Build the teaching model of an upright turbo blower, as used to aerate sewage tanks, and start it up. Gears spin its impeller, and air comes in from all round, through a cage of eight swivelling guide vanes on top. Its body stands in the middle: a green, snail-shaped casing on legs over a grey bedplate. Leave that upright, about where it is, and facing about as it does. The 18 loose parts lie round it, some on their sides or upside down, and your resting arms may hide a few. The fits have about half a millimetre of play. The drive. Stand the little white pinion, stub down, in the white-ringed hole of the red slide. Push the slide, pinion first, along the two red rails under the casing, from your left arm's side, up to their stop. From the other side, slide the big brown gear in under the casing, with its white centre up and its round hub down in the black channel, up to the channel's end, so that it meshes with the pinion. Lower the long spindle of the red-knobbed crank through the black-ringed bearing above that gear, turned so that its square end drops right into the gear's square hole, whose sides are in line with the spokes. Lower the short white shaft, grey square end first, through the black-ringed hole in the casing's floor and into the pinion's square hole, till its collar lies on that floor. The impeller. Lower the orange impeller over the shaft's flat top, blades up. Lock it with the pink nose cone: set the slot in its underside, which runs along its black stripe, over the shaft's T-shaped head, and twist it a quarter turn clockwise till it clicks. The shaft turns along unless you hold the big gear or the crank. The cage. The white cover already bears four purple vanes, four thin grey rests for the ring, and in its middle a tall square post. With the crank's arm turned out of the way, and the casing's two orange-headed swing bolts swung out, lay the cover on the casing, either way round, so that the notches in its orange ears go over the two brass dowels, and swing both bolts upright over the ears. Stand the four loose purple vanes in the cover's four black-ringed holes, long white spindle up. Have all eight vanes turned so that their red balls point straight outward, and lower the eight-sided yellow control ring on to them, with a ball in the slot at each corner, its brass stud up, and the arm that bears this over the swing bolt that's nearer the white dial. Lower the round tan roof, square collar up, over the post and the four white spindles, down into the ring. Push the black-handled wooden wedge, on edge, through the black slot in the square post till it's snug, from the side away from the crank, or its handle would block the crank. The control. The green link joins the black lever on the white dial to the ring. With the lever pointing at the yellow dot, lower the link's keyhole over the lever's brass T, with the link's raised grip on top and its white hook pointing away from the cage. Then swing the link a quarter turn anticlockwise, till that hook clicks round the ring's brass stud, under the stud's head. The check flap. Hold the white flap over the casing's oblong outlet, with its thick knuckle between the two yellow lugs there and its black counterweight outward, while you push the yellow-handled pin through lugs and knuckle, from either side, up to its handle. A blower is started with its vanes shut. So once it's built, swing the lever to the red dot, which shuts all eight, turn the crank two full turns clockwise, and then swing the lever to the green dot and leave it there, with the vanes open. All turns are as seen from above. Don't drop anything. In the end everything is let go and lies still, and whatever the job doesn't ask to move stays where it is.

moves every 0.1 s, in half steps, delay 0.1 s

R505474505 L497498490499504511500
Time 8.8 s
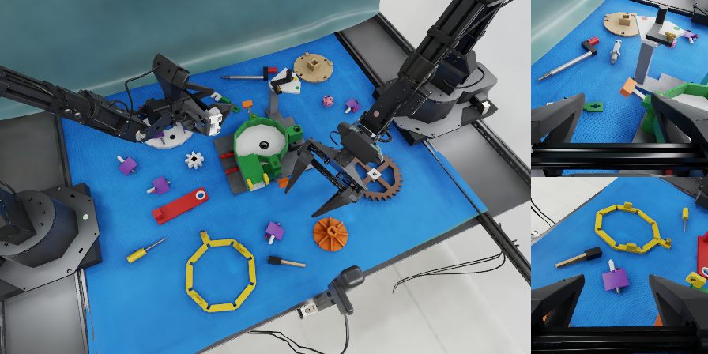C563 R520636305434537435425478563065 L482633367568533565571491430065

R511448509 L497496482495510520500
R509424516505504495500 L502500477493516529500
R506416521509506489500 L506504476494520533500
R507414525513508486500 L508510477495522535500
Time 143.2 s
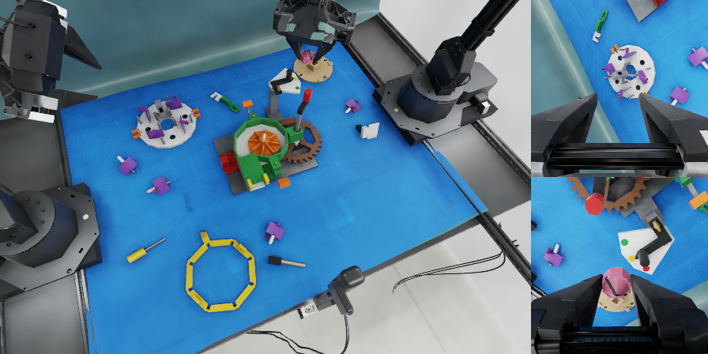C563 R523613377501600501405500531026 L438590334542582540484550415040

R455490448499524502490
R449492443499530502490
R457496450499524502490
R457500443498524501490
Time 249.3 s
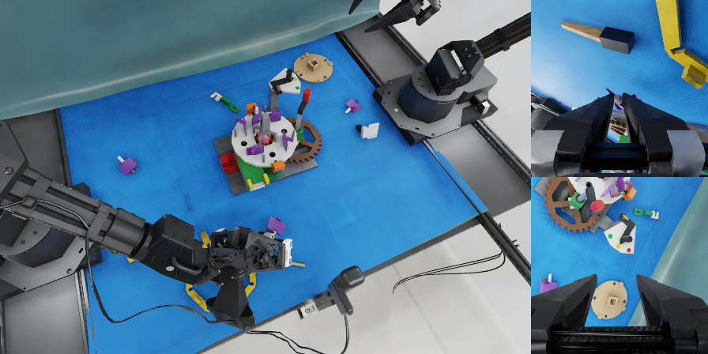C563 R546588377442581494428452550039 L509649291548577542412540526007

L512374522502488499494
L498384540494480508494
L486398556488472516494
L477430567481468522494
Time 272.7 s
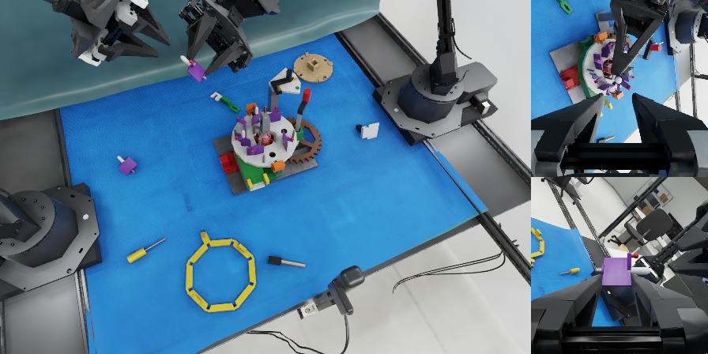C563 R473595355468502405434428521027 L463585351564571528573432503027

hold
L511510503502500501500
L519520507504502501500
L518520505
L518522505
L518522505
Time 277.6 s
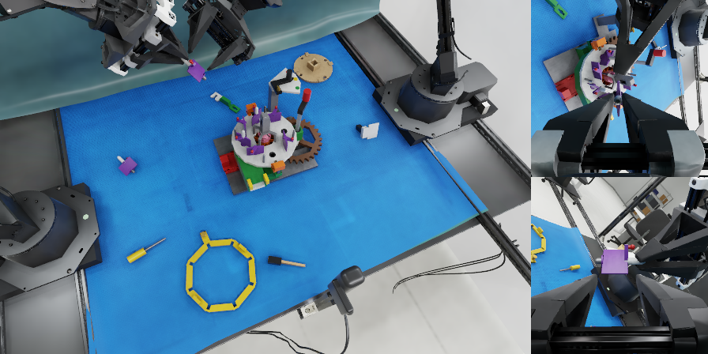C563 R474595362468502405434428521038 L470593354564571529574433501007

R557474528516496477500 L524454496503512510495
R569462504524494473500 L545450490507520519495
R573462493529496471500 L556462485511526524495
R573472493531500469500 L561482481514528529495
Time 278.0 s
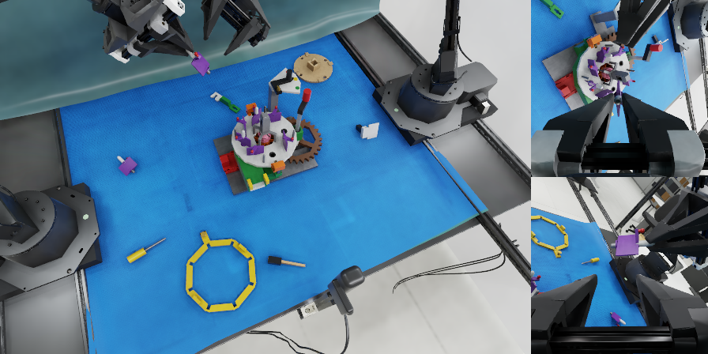C563 R482592366471515406424436513038 L474588353561575525579439495007

R573480493533504468500 L562494483515526531494
R574486496533506470500 L564508484517524533495
R572488499533510470500 L564512483519524532495
R571492501532512473500 L565522480521524532495
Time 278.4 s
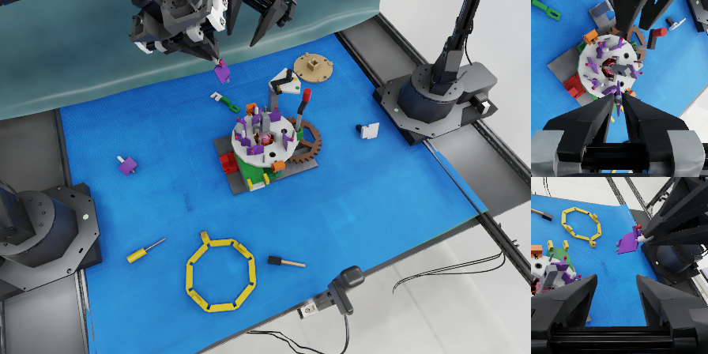C563 R493588366473538411413451505038 L485589350549584523587456477007

R569496504532514475500 L566526478523522529495
R548502499522508483500 L546516485517514518495
R544504500521510486500 L543518484516512514495
R547506506522514483500 L546526485519512516494
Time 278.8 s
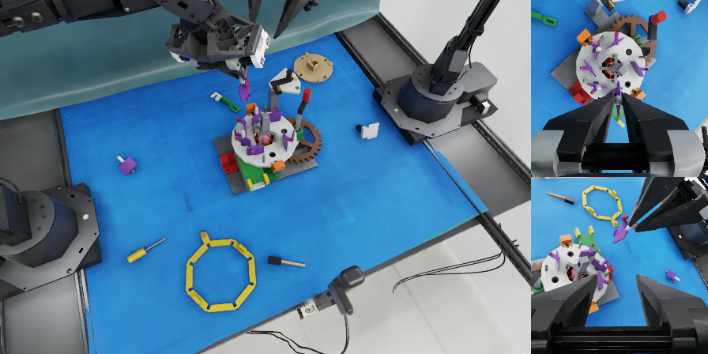C563 R503587367473555421408462505038 L496595346537589527589474463007

R543502505519514486500 L542524486519512516495
R543504505519514486500 L543530476518514514495
R544508509519516486500 L543536476518514514495
R544506511520516488500 L544542478518514514495
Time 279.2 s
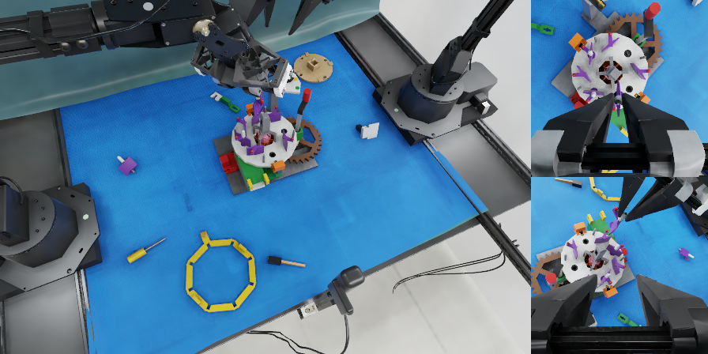C563 R509587369471566431405469511038 L503603342530590533588487454007

R545506514522518488500 L537548477517512510495
R546508516522520488500 L532554479516510506495
R542510516520518490500 L524554483514510505495
R547510520523522492500 L510562485509508504495
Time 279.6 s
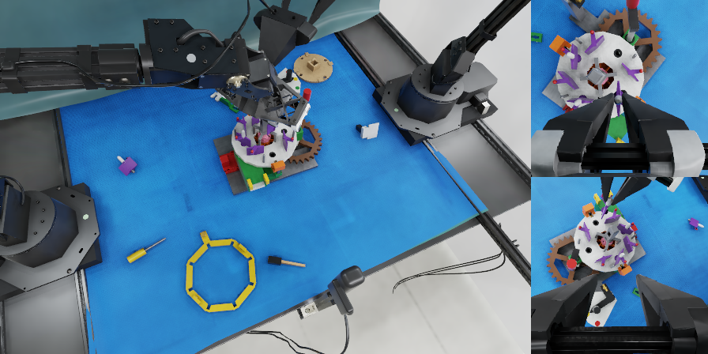C563 R517586372467576443406474519038 L510614338527588538585497447007

R553510527525528491500 L501562487505506503495
R557508532527532493500 L494554493
R557508534526534495500 L495540497
R554512539526536497500 L496530499
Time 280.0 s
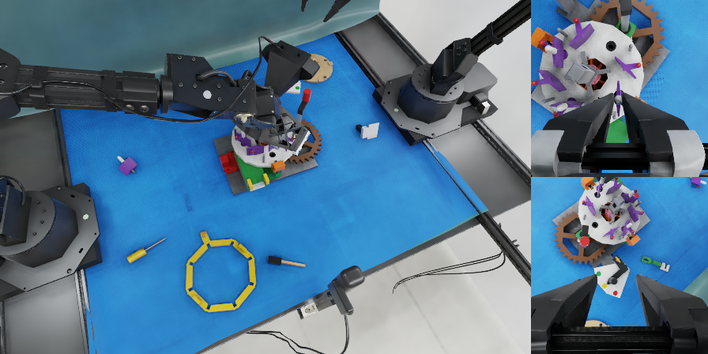C563 R526585378461584461410473533038 L511625336526588540583500445007

R553512541525536499500 L496526499
R551510544523536502500 L496512499
R551512544524536504500
R547512543522532506500 L498494501
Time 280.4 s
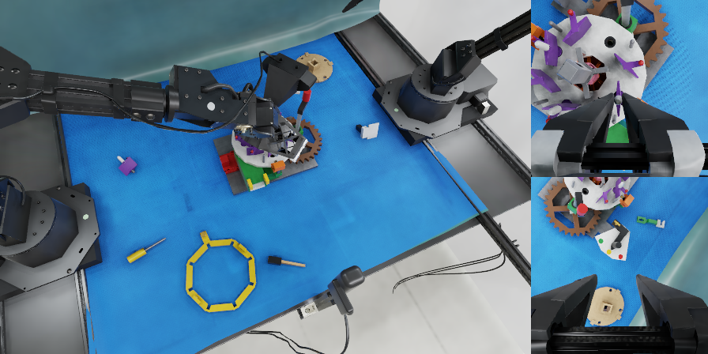C563 R535584385453586483420466550038 L511630336526588540583500445007

R537514537518528505500 L498494499
R530516533516522504500 L498494499
R514518521511512501500 L498494501
R509522516508508500500 L498492501
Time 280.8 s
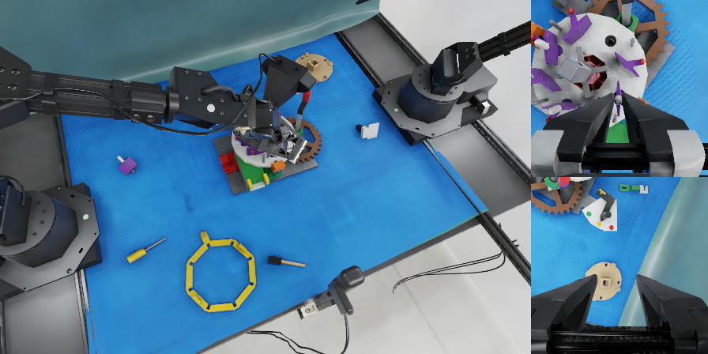C563 R543583391446584500432457559038 L510631336526588540583501444007

R508526514506510500500 L500490500
R508526514506510500500 L500492500
R508526514506508500500 L500492500
R506524513506506498500 L502494499
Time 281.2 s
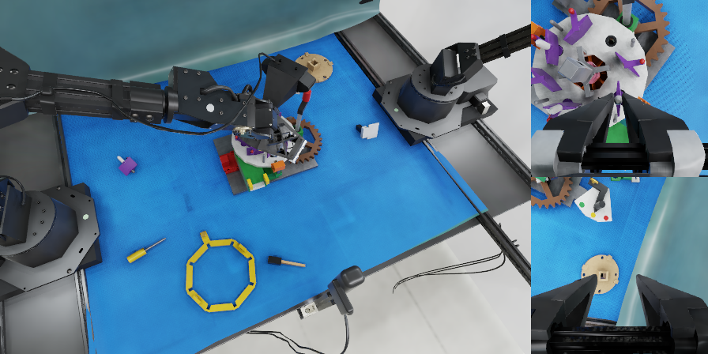C563 R545584394444582506438453562038 L510630336526588540583501444007

R506524513506508498500
R506524513506508500500
R503524510504504499500
R498520507
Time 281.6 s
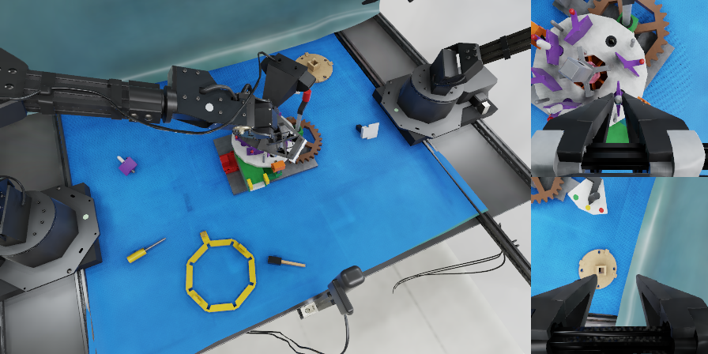C563 R547585395442581511442450564038 L510630336526588540583500444007

R493520506
R493518506502500493500
R495520505502500493500
R495518504502500493500
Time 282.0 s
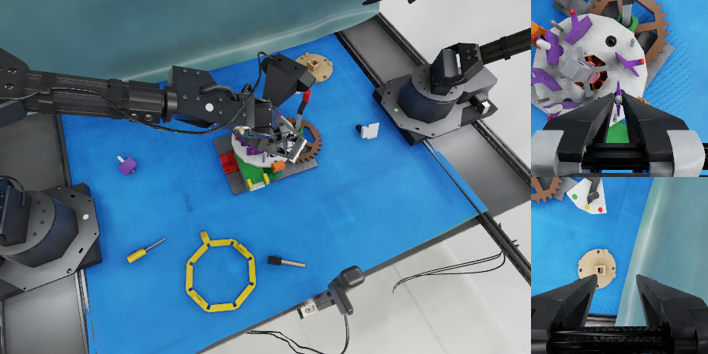C563 R548586396441580512443449564038 L510630336526588540583500444007

R495514504
R496510501
R498506501
R499502498
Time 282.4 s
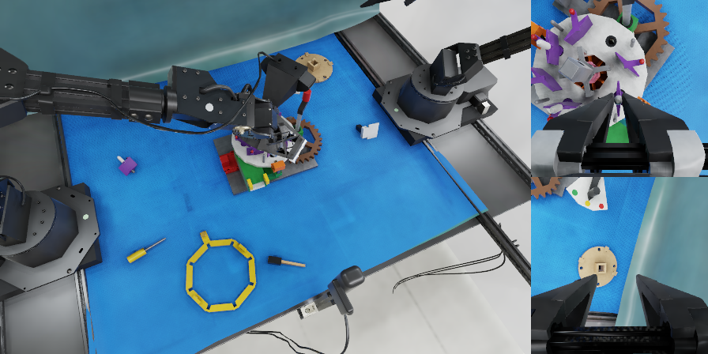C563 R547587396443581512442450564038 L510630336526588540583500444007

hold
hold
hold
hold
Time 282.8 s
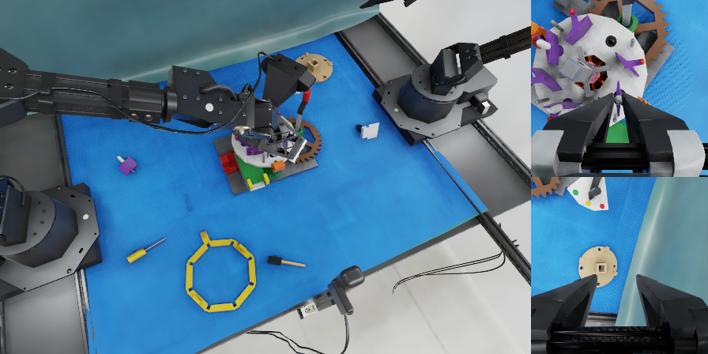C563 R547588396444582512442450564038 L510630336526588540583500444007

L501502502
L502506501499502498495
L502512499
L500518500
L496518501
L492524502
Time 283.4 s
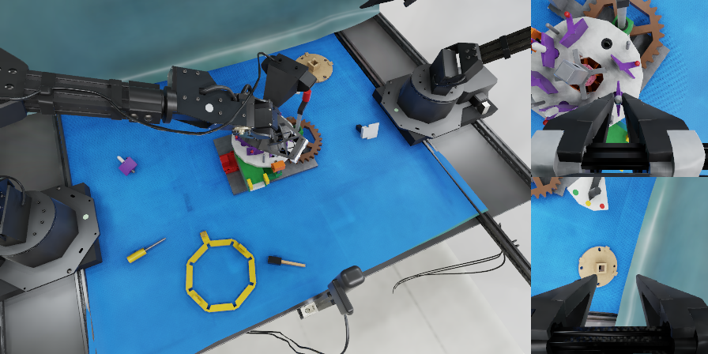C563 R547588396444582512442450564038 L511630336529587540583499444007

L490528503499500504495
L490528503500500506495
L492524502500500506495
L492522502
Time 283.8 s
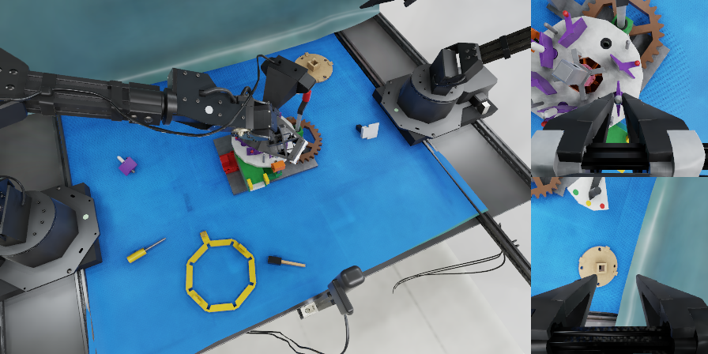C563 R547588396444582512442450564038 L511631336529587540582499443007

L492522502
L492520502
L492520502
L492518502
L492518502
L494516502
L494516502
L494516502
L494516502
L494516502
L494516502
L494516502
L494516502
L492516500
L492516500
L496508501
L498500501500500500495
L500492500
L500486500
L496478499
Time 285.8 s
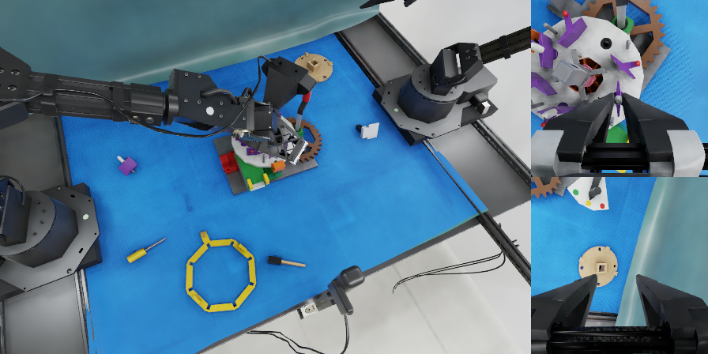C563 R547588396444582512442450564038 L511631336529587540582499443007

L495472497
L499480498
L502486499
L504492499
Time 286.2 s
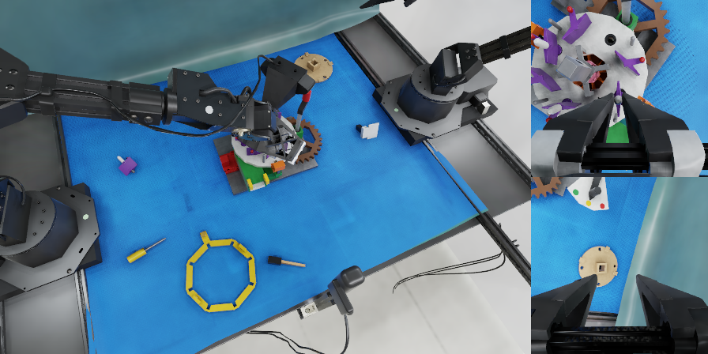C563 R547588396444582512442450564038 L510631336527588540582501443007

L502496499
L502496499
L502492499
L500492500
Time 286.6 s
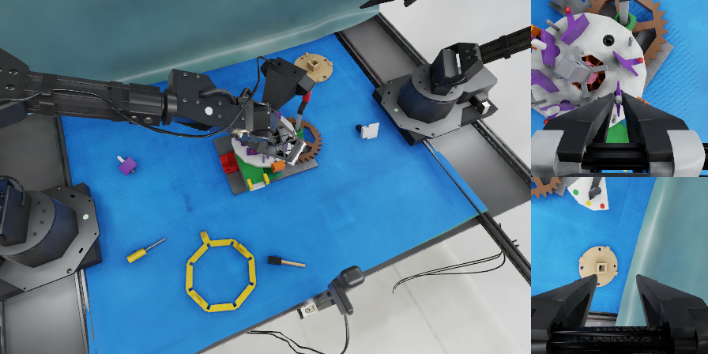C563 R547588396444582512442450564038 L510631336528587540582500443007

L500492500
L502492499
L500492500
L502492499
L500492500
L500492500
L500494500
L500496500
hold
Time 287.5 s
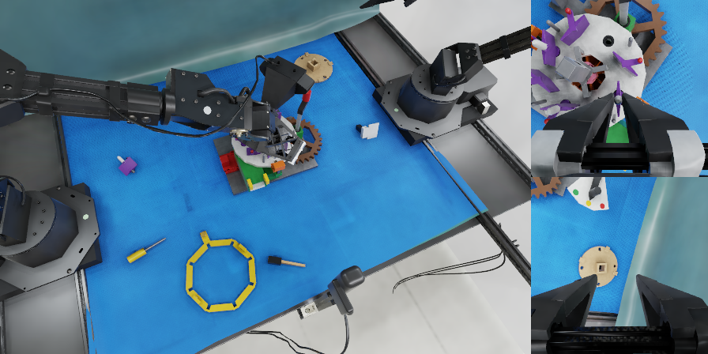C563 R547588396444582512442450564038 L510631336528587540582499443007

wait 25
L500502500501498502495
L502504501
L502508501
L504512501
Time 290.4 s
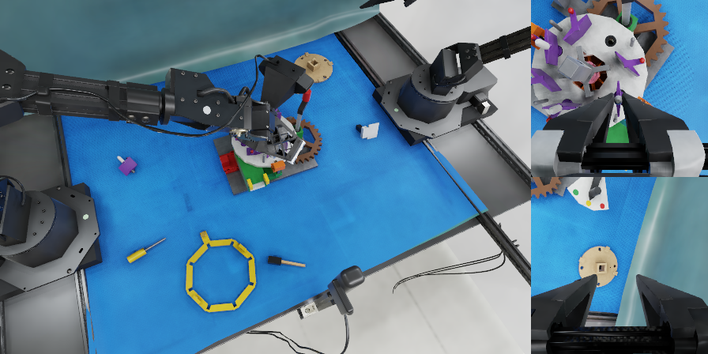C563 R547588396444582512442450564038 L510630336528587541583500444007

L502518501498500501495
L501524502
L500524500
L498522501
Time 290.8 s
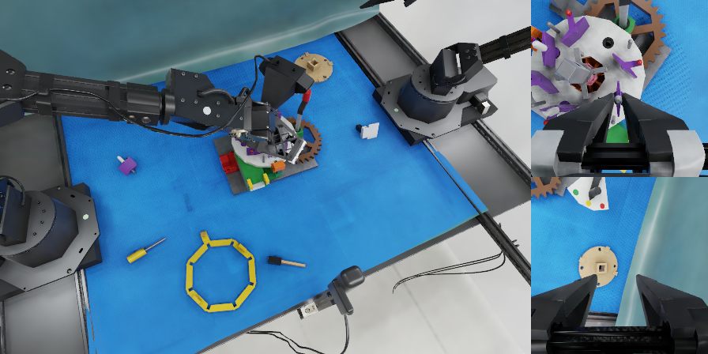C563 R547588396444582512442450564038 L511631336529587541582499443007

L498520501
L498518501
L496516501
L496516501
L496514501
L498510501
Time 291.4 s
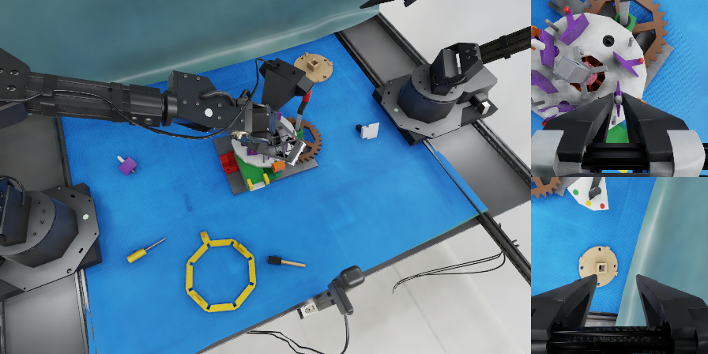C563 R547588396444582512442450564038 L510632336528587540582499443007

L500504500
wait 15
L500502500498500501526
L500502500498500501526
L501498502499500498519
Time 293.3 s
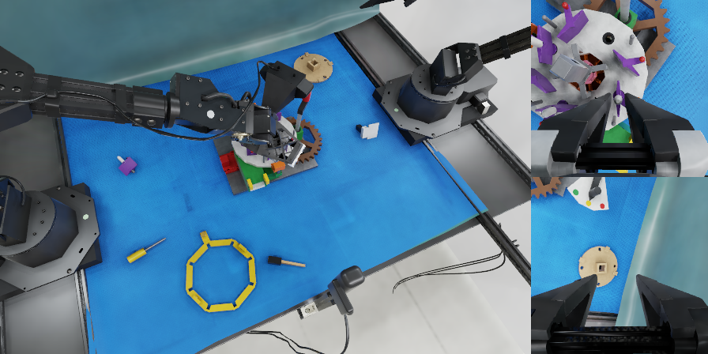C563 R547588396444582512442450564038 L510634336527588539583499444020

L502490501
L501492502
L500492500
L500492500
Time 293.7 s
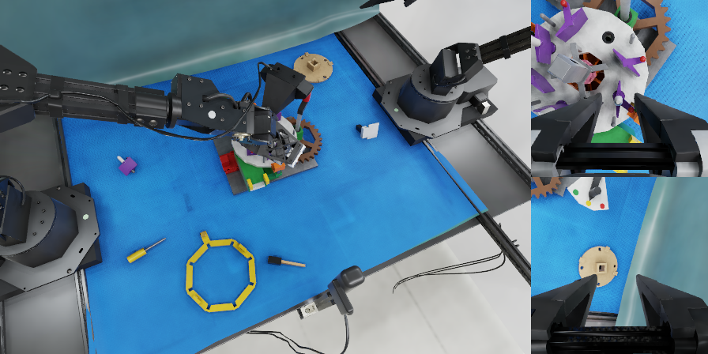C563 R547588396444582512442450564038 L510634336527588539583499444031

L500492500
L500490500
L500494500
hold
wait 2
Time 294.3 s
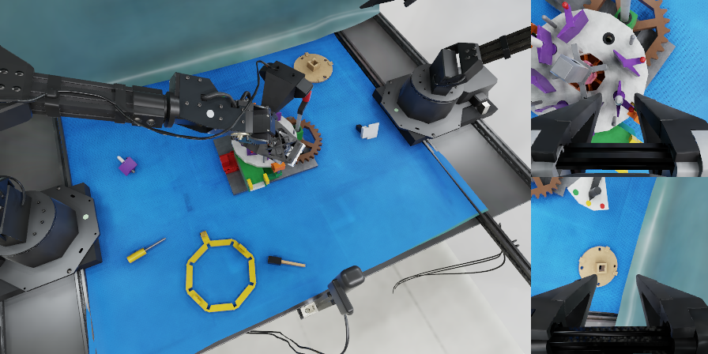C563 R547588396444582512442450564038 L510634336528588539583499444031

L493478489
L486458481
L467462501495490505500
L451480524490480509500
L454494529490480509500
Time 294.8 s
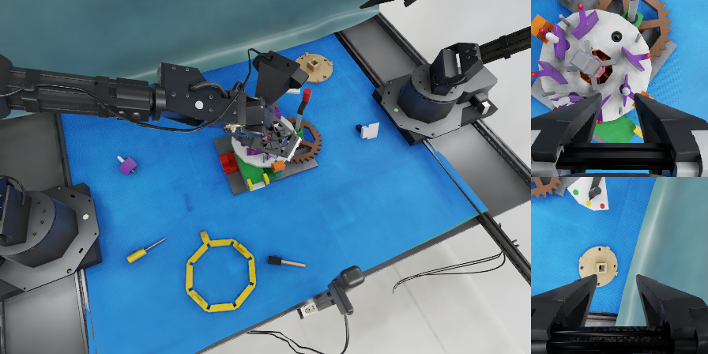C563 R547588396444582512442450564038 L507628336526588539585499447031

L448506543490476509500
L442512545488474509500
L443518543489474511500
L439520542486474510500
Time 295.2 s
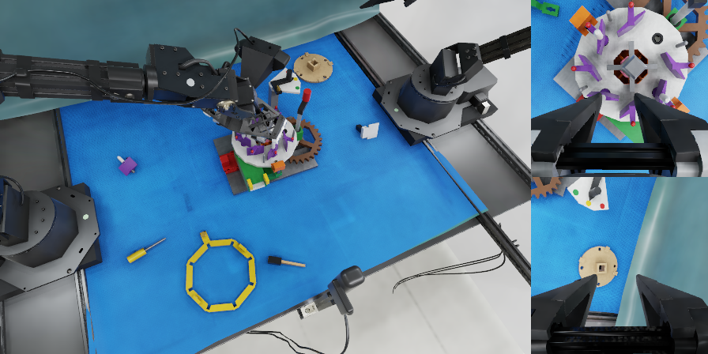C563 R547588396444582512442450564038 L498628343516592537591501459031

L434522541484472511500
L439522535484474511500
L437522534484472511500
L431526529482472511500
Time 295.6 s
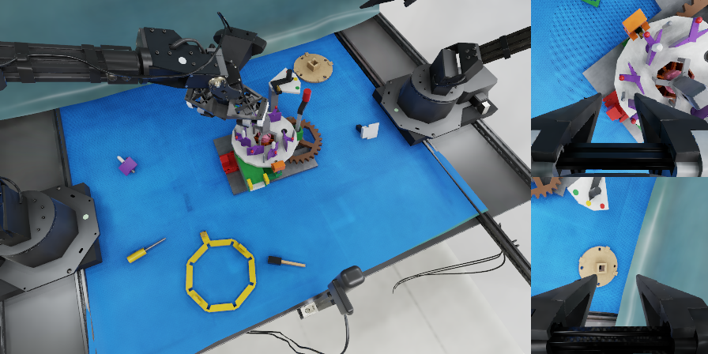C563 R547588396444582512442450564038 L487631350505595531596503474031

L440524525484476511500
L436524524484472509500
L429528522482470509500
L440524516484474509500
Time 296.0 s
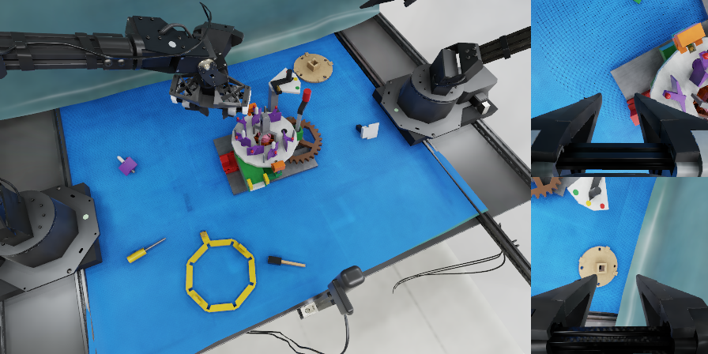C563 R547588396444582512442450564038 L477634356497597523599506489031

L436524516482472509500
L431526513479468508500
L444522509483474507500
L438524507481470507500
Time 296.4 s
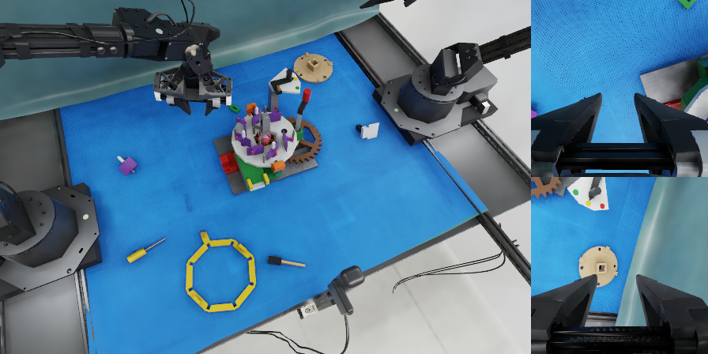C563 R547588396444582512442450564038 L466637359490599513600509504031

L430528503477468508500
L446524498481476505500
L440524500479472506500
L434526495477468506500
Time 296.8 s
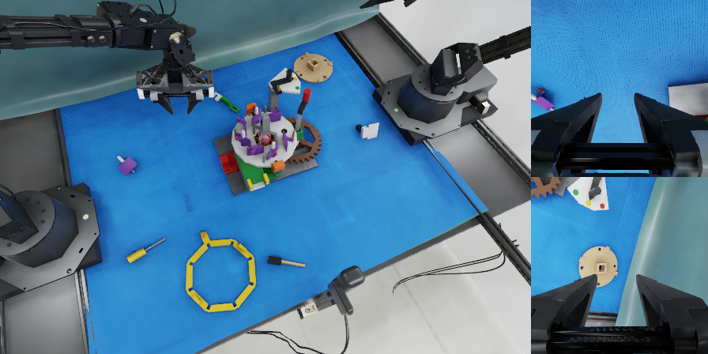C563 R547588396444582512442450564038 L456639361487599502598513518031

L425528492472462505500
L421530491471458506500
L423528486468458505500
L428528480468460505500
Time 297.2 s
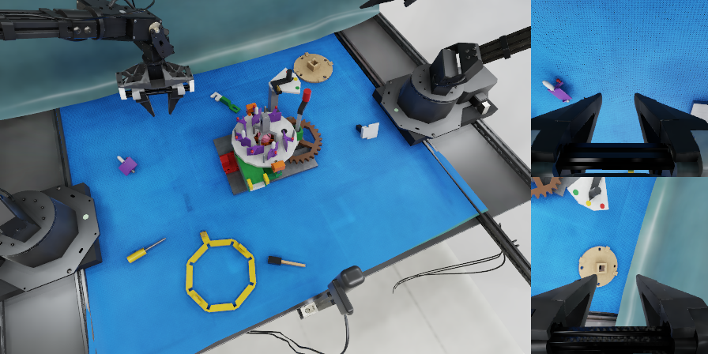C563 R547588396444582512442450564038 L443641362487598486592517536031

L433526475468460503500
L436524472467458501500
L442522468466458499500
L443522468466458499500
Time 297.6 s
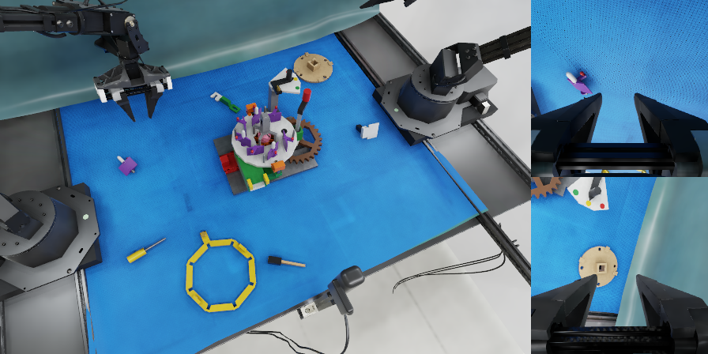C563 R547588396444582512442450564038 L432644360493595469582524552031

L449520464468460498500
L452520461468460496500
L460518461467460494500
L467518463470464496500
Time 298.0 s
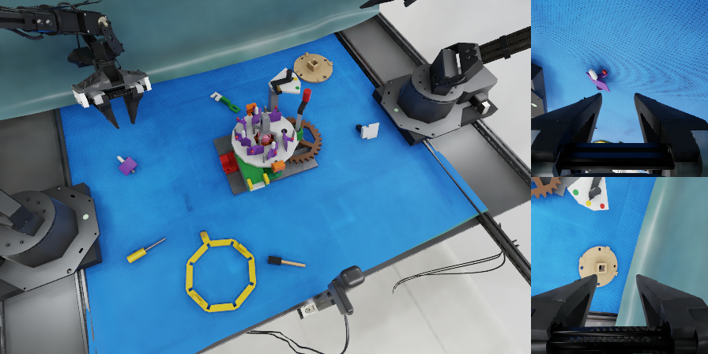C563 R547588396444582512442450564038 L422645356504589455569530566031

L477516469476472496500
L488516470479478498500
L492516471482482497500
L494518471482484497500
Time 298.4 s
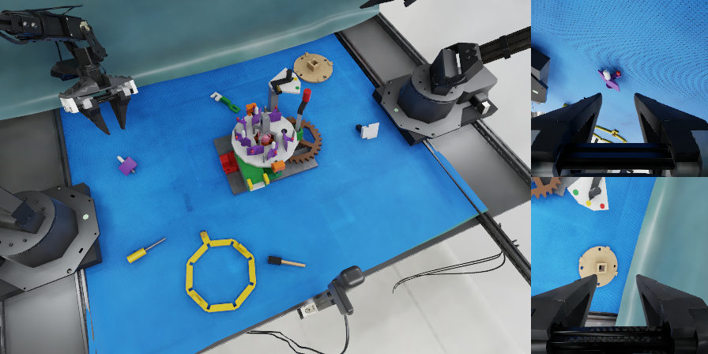C563 R547588396444582512442450564038 L418647352514584448560535572031

L495518474485486498500
L497518474485486498500
L497516474485486498500
L498516476485488498500
